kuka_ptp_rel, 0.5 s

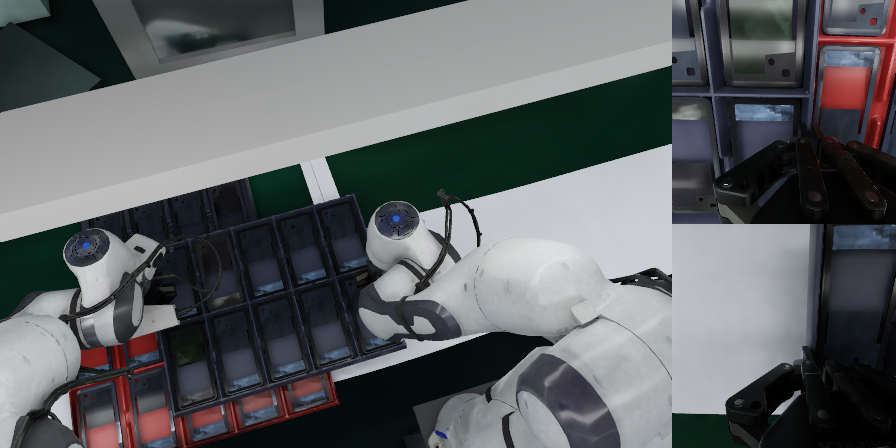R joints 33 -9 -21 -166 -11 156 22, 328 -221 78, -2 -3 -100, 1 100 -3, 8. L joints 21 4 -28 -151 3 152 -12, 410 251 73, -5 0 -100, -1 100 0, 8. Camera 53 -33 1213, 35 -11 -93, -29 -96 0

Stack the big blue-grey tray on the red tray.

R: PTP_REL {A1 8.89, A2 3.43, A3 11.23, A4 2.93, A5 5.85, A6 0.17, A7 14.02}
R: GRIP(0.1)
L: PTP_REL {A1 5.77, A2 -5.09, A3 9.30, A4 -6.62, A5 -4.02, A6 1.60, A7 18.26}
L: GRIP(0.0)
